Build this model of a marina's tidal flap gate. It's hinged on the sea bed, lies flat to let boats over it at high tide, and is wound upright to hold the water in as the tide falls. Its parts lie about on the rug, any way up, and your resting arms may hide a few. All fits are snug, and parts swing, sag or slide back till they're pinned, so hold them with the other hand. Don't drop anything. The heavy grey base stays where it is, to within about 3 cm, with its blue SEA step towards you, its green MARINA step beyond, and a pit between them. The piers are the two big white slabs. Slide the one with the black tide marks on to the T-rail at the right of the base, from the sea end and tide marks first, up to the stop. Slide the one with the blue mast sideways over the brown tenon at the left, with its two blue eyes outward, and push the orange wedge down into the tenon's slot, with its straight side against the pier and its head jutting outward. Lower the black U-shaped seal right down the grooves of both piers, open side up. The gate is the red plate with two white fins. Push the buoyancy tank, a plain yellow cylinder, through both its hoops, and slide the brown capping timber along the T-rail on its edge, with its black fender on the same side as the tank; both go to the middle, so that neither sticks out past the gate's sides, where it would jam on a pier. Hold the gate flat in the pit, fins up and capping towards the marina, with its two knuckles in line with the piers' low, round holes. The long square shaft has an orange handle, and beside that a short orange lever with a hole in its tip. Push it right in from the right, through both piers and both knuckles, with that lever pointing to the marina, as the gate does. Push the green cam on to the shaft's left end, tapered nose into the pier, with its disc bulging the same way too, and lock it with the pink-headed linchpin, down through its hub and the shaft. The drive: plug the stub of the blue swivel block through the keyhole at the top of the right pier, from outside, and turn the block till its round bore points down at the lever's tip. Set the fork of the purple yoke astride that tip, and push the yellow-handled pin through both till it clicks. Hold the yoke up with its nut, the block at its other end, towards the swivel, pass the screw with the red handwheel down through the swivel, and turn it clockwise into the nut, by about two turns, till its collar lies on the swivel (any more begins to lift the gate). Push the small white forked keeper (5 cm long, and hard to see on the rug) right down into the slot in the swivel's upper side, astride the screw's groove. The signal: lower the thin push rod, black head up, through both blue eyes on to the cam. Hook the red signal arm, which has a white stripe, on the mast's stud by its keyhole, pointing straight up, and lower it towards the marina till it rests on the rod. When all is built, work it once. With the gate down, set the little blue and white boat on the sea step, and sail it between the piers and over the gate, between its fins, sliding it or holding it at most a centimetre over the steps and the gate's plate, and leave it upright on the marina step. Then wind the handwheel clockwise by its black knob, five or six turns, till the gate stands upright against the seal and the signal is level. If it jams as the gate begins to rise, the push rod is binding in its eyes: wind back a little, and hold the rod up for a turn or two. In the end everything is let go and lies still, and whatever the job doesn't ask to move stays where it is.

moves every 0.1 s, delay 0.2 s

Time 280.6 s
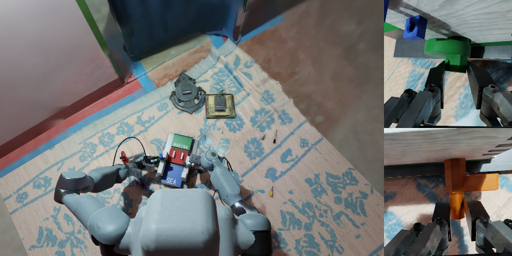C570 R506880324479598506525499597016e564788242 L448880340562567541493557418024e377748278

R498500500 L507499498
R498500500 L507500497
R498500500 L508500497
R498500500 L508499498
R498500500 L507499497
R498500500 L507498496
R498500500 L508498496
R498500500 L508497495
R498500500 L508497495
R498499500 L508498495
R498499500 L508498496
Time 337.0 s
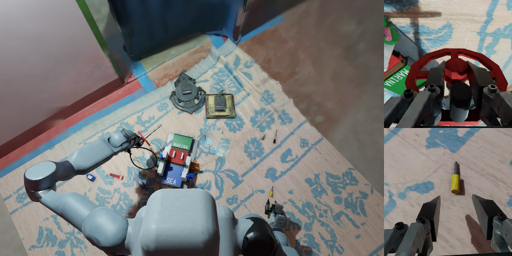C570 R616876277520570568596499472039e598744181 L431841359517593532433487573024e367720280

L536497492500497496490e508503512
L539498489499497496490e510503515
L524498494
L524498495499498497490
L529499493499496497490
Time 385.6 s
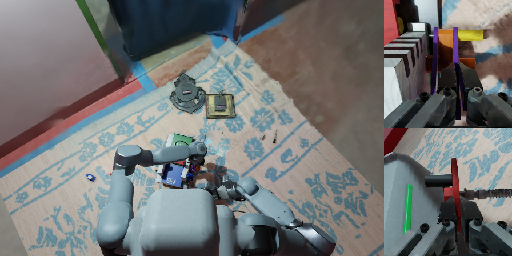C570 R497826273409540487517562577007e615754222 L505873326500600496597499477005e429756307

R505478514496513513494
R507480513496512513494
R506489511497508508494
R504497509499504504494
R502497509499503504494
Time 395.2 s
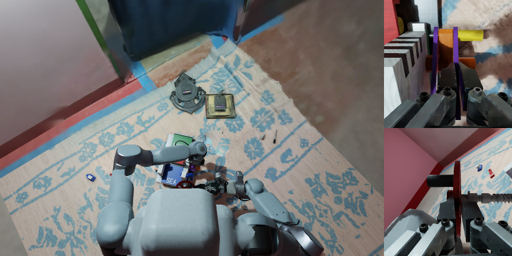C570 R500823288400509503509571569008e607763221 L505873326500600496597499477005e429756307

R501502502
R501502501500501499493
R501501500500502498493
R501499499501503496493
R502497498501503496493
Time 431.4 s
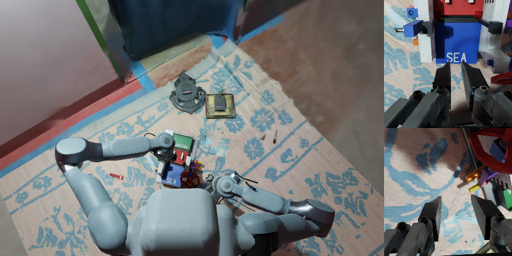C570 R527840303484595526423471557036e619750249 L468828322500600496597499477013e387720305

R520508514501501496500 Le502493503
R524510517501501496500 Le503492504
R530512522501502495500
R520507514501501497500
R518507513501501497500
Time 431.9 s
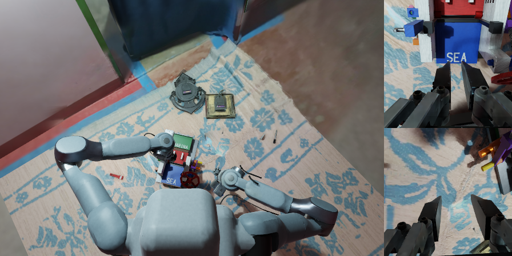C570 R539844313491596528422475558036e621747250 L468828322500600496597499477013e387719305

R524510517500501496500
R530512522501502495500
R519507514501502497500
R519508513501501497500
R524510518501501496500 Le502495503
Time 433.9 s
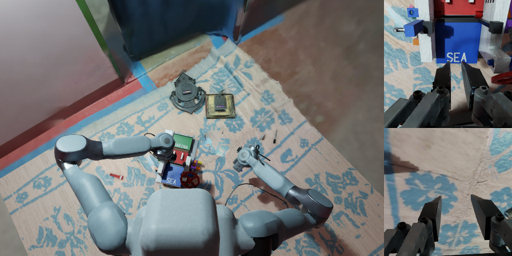C570 R580861347516592535423490562036e617751257 L468828322500600496597499477013e388717306

R524511515500501496500
R531512520501502495500
R520508512501501497500
R519508511500501497500
R523511516500501496500
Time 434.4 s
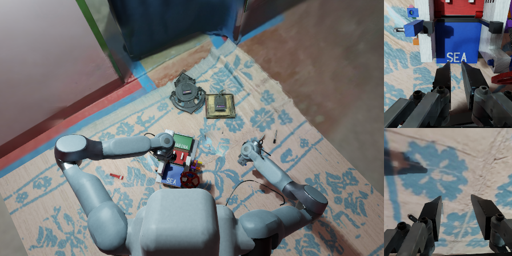C570 R590865355522591536423493564036e614753261 L468828322500600496597499477013e388717306

R529511520501502495500
R520508511500501497500
R517508509500501498500
R517508511501501497500
R518507510500501497500
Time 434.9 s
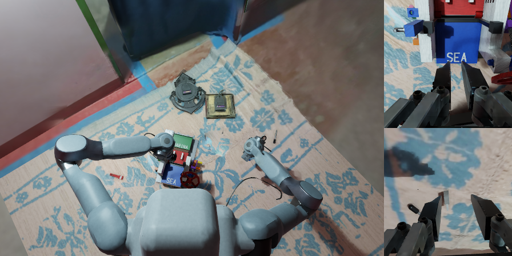C570 R599869363527589537424496565036e611755265 L468828322500600496597499477013e388717306

R515506508500501498500
R513504508500500498500
R509504504
R507503503500500498500
R507503503
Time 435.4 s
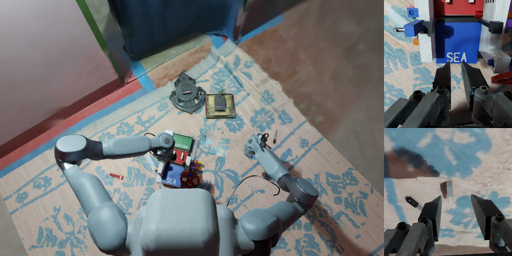C570 R606872368530588537424498565036e608757269 L468828322500600496597499477013e388717306

R506503504
R508503504500501499500
R507503503
R504502502
R503501501
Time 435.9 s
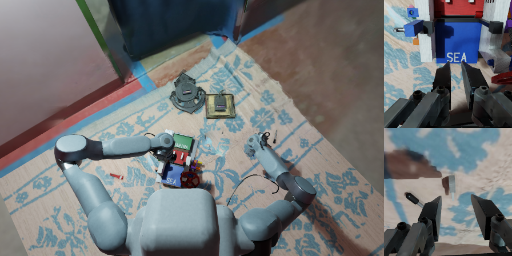C570 R609873370532587537425499566036e607757270 L468828322500600496597499477013e388717306

hold
hold
hold
hold
hold
hold
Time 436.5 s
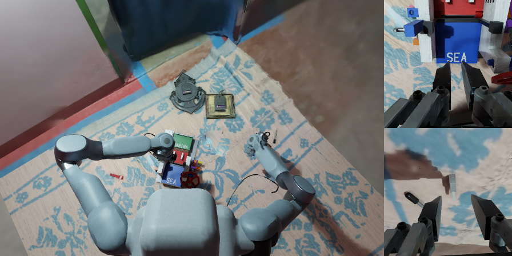C570 R609873370532587537425499566036e606757271 L468828322500600496597499477013e388717306

R503505502500499499487
R505510504500499499487
R507517504499499500491
R509518505
R510514503499500500500
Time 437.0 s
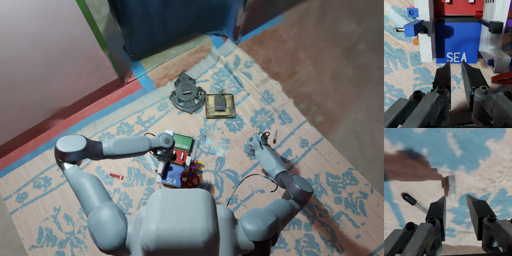C570 R610877372531587538424499565024e604759272 L468828322500600496597499477013e388717306

R508511503
R506510504
R504507503
R504506501
R504506502
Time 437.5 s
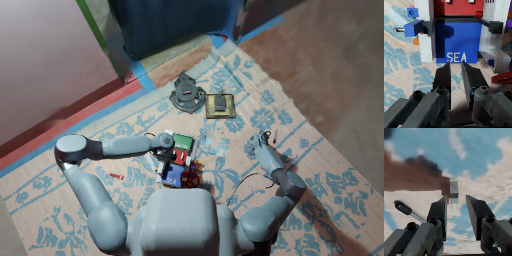C570 R612883374531588537423499564024e599761276 L468828322500600496597499477013e388717306

R503507502
R502505502
R504504501
R503505502
R502504501
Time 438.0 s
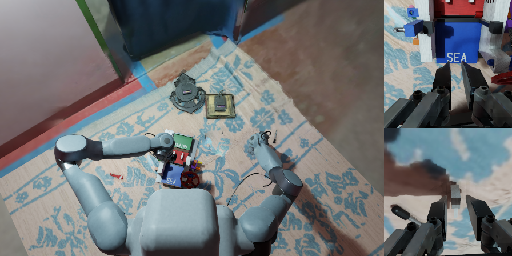C570 R614886375531587537424499565024e597762278 L468828322500600496597499477013e388717306

hold
R501500499500499499477
R500500500500499500477
R499500500500500500487
R500500499500500500492
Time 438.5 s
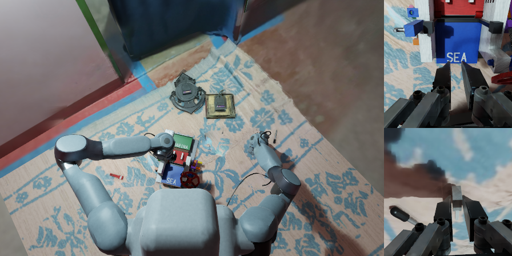C570 R614887376531587538423500564009e596762279 L468828322500600496597499477013e388717306

R500500499500500500492
R500500500500500500492
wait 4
R500495499
R500489499
R495482497499502502491
R488478495497504504491
R476479493495507507491
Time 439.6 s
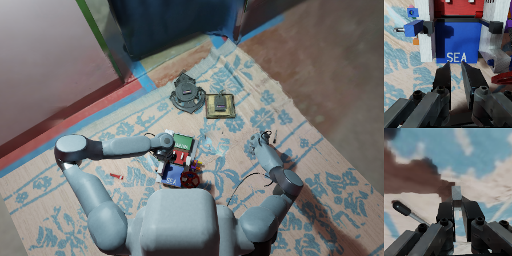C570 R614883374531588536424501565010e598761278 L468828322500600496597499477013e388717306

R468482490494509510491
R477488496497505507491
R480490495496506507491
R475490486492510509491
R478489493495507508491
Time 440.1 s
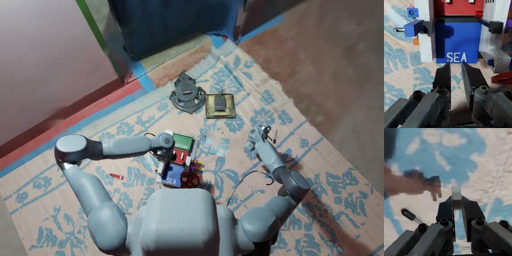C570 R602876367522595520435499576010e602759276 L468828322500600496597499477013e388717306

R475489495496507508491
R472489487493510509491
R477491492495507508491
R476490493495507508491
R473488488493509509491
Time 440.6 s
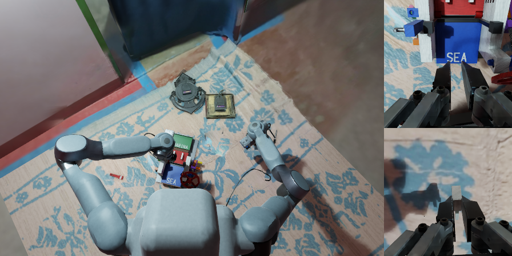C570 R590871362510599507447499585010e601759277 L468828322500600496597499477013e388717306

R477490494495507507491
R477490493495507508491
R473489488493510510491
R479491492495508507491
R477492491495507507491
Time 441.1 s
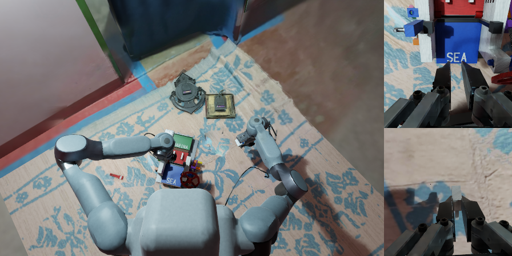C570 R578866356496600495459503591010e599760278 L468828322500600496597499477013e388717306

R471490486492510510491
R478491490494507508491e503494504
R479491491495507507491e506492504
R478490487493509508491
R479492489494507507491
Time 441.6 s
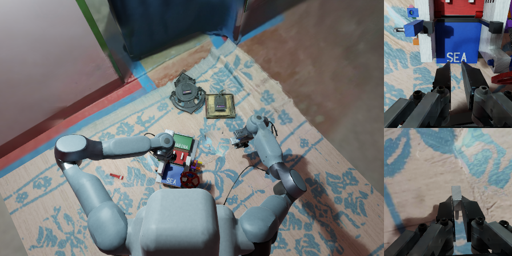C570 R564861349479597485473509596010e599760278 L468828322500600496597499477013e388717306

R478491490494508507491
R472489486492510510491e505495500
R478492490495507508491e507492502
R484493490495506505491
R474489486492509509491
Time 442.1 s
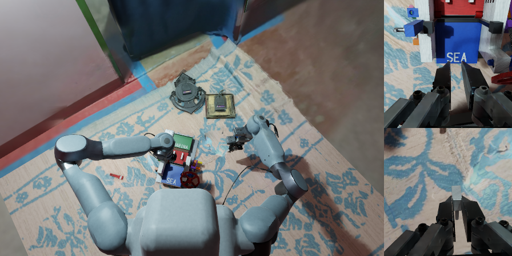C570 R553857344464591479484517597010e600759278 L468828322500600496597499477013e388717306

R477491489494507508491
R478492489494507507491e506495498
R471488487493510510491e508494497
R482493489495506506491
R481494487494506506491
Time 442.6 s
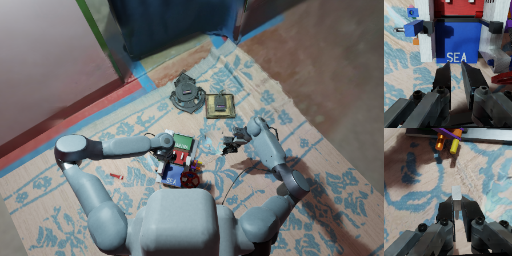C570 R539851338446580475497528596010e602759276 L468828322500600496597499477013e388717306

R472490485492509510491
R478492488494507508491e505498495
R478492489494507507491e506497495
R475489487492509508491
R479492487494507507491
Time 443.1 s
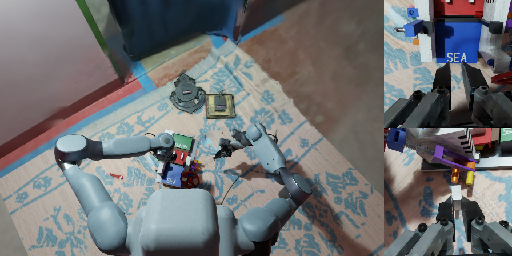C570 R529847333433570475505538592010e603759272 L468828322500600496597499477013e388717306

R479492488494507508491
R472487488493510510491e503503487
R478492489494507507491e504500491
R480494485494506507491
R473489487493510509491
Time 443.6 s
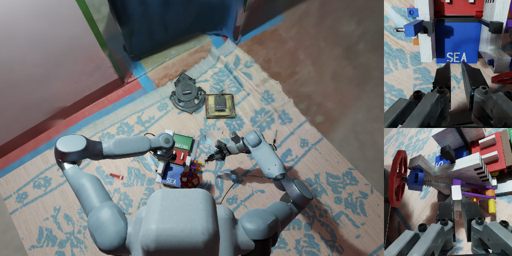C570 R515842326419555478512552585010e604762266 L468828322500600496597499477013e388717306

R479492487494507507491
R482492489495505507491
R481491493495507507491
R481494489495506506491
R486494492496504505491
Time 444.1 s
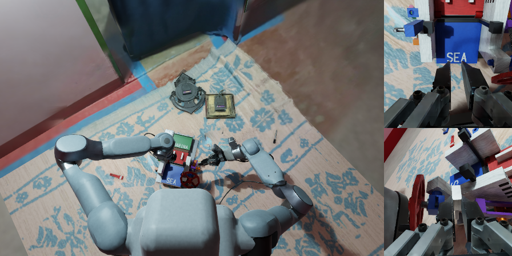C570 R506839321411543484516561577010e604764260 L468828322500600496597499477013e388717306

R489496494498503504491
R491499495499503503491
R492500494498502502491e501500496
R494499495498502502491e501500497
R495499495499501502491
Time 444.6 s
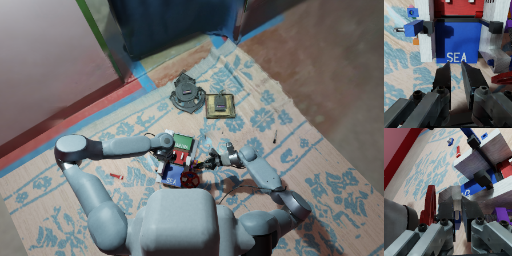C570 R500838317408536487516567573010e603767255 L468828322500600496597499477013e388717306

R497500496
R497501498
R498503497
R498502497
hold
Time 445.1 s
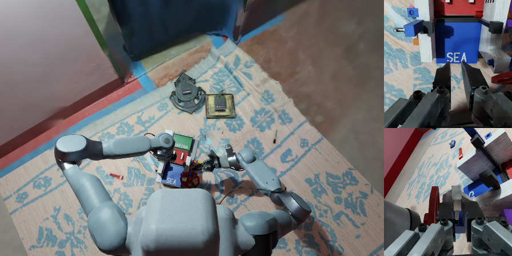C570 R499838315407535488516567572010e603767255 L468828322500600496597499477013e388717306

hold
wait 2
R501502499497501501491
R501504499495502502491
R501505498497501501491
R501504498
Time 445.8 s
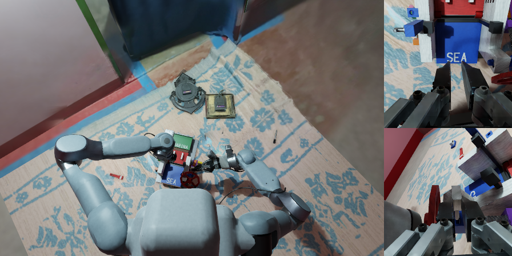C570 R499839315406533488516570570010e603768254 L468828322500600496597499477013e388717306

R500503498
R499503496
R499503495
R499504496
R499504497
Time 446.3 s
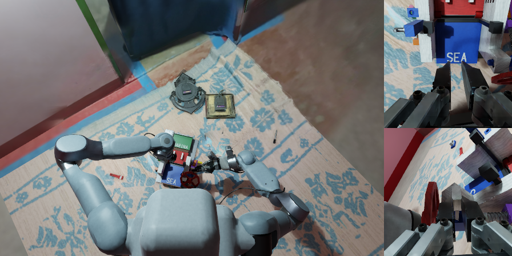C570 R499841313406533488516570569010e602769254 L468828322500600496597499477013e388717306

R499504496
R500504496
R499504496
R499505495
R499506494
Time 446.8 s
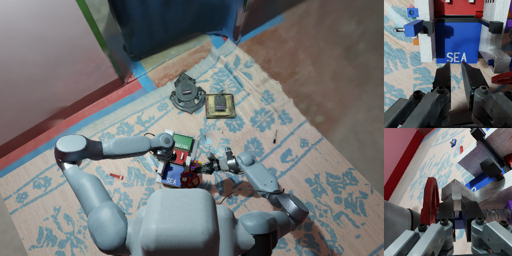C570 R498842312406533488516570570010e601769253 L468828322500600496597499477013e388717306

R499506494
R499505495
R499504496
R500504496
R500504496
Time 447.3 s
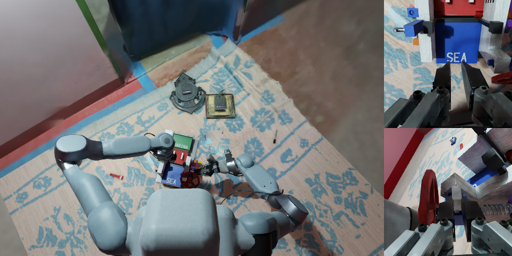C570 R497844310406533488516570569010e601770252 L468828322500600496597499477013e388717306

R500503497
R500503497
R500503497
R500503497
R500503497
R500503497
R500503497
R500503497
R500503497
R500503497
R500503497499500499514 L495503499500497500535
R500503497499500499512 L490506499500494500535
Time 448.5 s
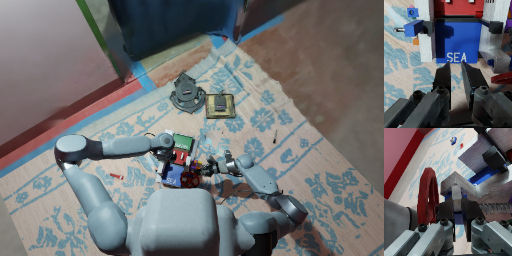C570 R497845310406533488515570570010e601770252 L468828322500600496597499477013e387717305

R505501497499500500509 L479513496500489500524
R509497500 L471517495500485500507
R508498501 L479513494499490501500
R514495503 L481512495499490501500e486512483
R522491504 L475515497500486500500e481513476
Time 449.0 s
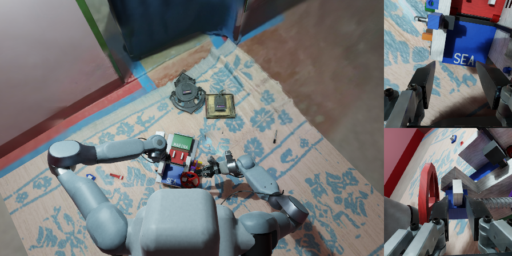C570 R499845309406533487516571569020e602769252 L459833321500600496600500495047e381719299

R521492506 L474515496500487500500
R521493507501501499518 L477514497500487500500
R526492508501502499518 L473515497500485500500
R524493508501503499512 L475514497500488501500
R525499509501505497500 L476514496500488501500e488509480
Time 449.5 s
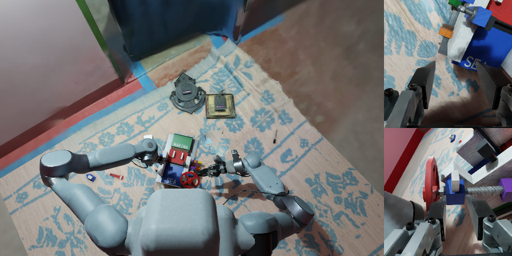C570 R510842310407534489517571569035e606765250 L447840319501600497598499519047e374723290

R529503511501508495500 L474516497500486500500e487510476
R529503512501508495500 L474515497500487500500
R528504511501509495500 L477513498500488500500
R529506513501510494500 L476514498500486500500
R532507512501510493500 L473515497500486501500
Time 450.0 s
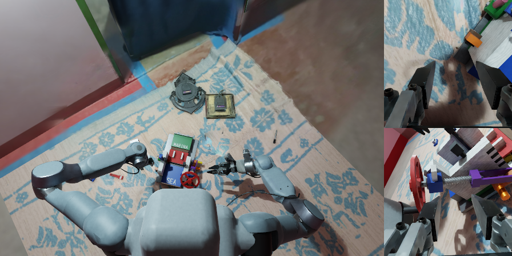C570 R523844316409541501531568566037e612759246 L435847318502600498592500540047e368725280

R530506514501511494500 L473515497500487501500
R531507513501511494500 L474515497500486500500e492506481
R531507512501510494500 L474515497500487501500e493507480
R531506513501510493500 L474515497500486501500
R532506514501511493500 L474515498500486500500
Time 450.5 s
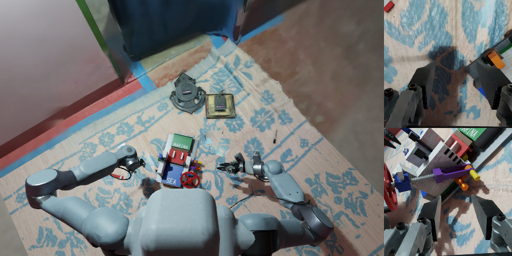C570 R540850322417552519552562559037e617754239 L422854316501600498579501561047e364726273

R530506513501510494500 L472515498500487501500
R530507513501510494500 L472515497500486501500
R532507514502511493500 L473515497500486500500e495506483
R532506513502511493500 L471514497500487501500e496508482
R530506513501511494500e500499489 L472515497501486501500
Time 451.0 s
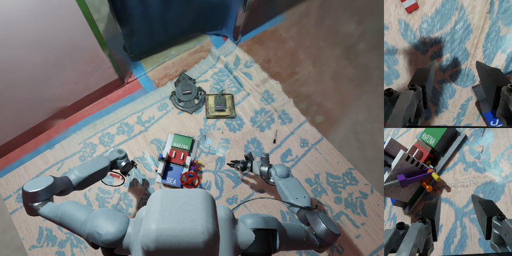C570 R556855329430562535570553548037e619751234 L410862314502600498562500578047e362727266

R531506514501511494500e498501490 L473515498501486500500
R530506514501510494500 L472515497500487501500
R530506514501510493500 L472514498500487501500
R532507515501511493500 L474514497500487501500e499510485
R529507513501511494500 L473513497500488501500e500512483
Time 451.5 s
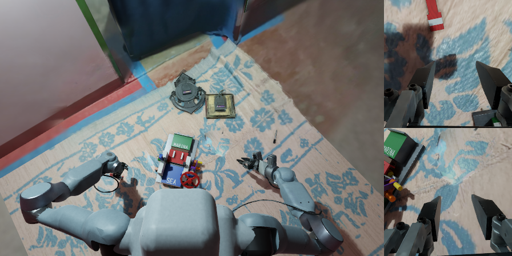C570 R574860336448570549585541532037e619750230 L397870313502600500540500592047e361730260

R530507513501511494500 L481510497500491501500
R532507514501511494500 L486507499500494501500
R532506514501510494500 L490505500500495500500
R532507514501511493500 L493503500500497500500e501509490
R533507515502512493500e491512497 L497501500e501510488
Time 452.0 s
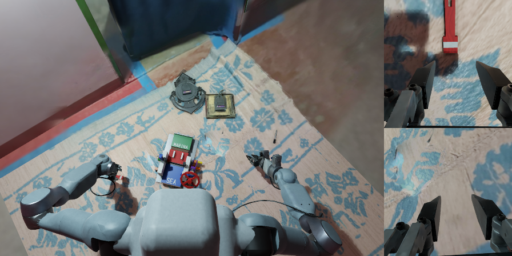C570 R588864342465574558593531517037e618752228 L390873312501600500528500596047e361733256

R529506514502510494500
R532507513501511494500
R535507515501511493500
R532506516501511494500 Le502508492
R532506515502511494500 Le502509490
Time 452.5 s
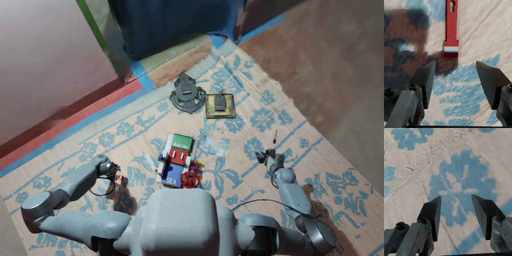C570 R605869348487576564598519498037e614757228 L389873312501600500527500596047e362735253

R533506516502511493500
R532507514501511493500
R528504514501509494500
R524503512501508495500 Le502507492
R521503510501507496500 Le502509491
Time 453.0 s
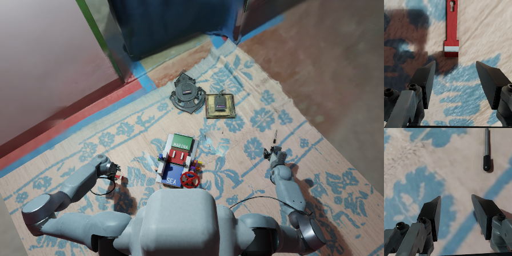C570 R620874354508575565598507480037e609763231 L389874312501600500527500596047e362737251

R515502508501505497500
R514501507501504498500
R510500506501503499500
R508500505501502498500 Le502507493
R508499505501502498500 Le503509491
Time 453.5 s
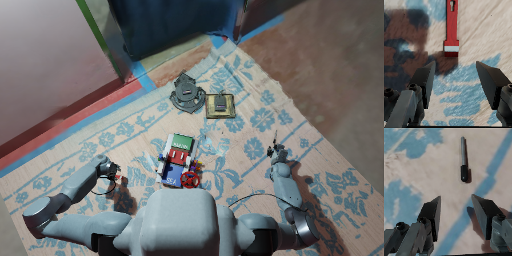C570 R627876357517574565596503472037e606767235 L389874312501600500527500596047e363739248

R507500505501503499500
R507500505500503499500e494506503
R507500505500502499500
R506498505
R504497503 Le502506494
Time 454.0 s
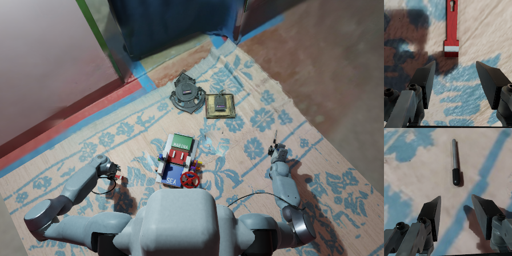C570 R630877359522574564595500468037e604768236 L389874312501600500527500596047e364742246

R502497503 Le502506494
R501497503
R501497503
R501497503
R501497503
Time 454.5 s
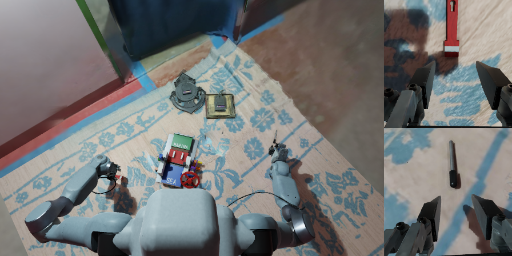C570 R631877359522574564595500468037e603769237 L389874312501600500527500596047e364743245

R501497503
R501498502
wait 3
R502503505500500500487 L499506499500500500488
R503508509500500499487 L499511499500500500488
R503514512500500499491 L499517498500500501491
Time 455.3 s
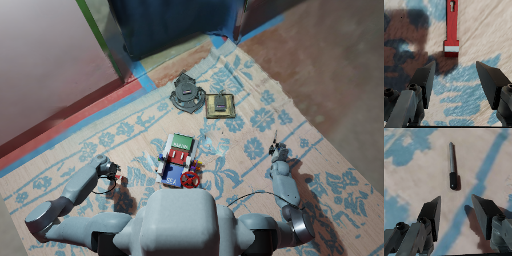C570 R632876360522573565595500467034e603769239 L389874312501600500527500596044e365744245

R502517511 L499519498
R504513507 L499515499e509516495
R504511505 L498511501e508515494
R503511505 L499510500
R501509504 L499508499
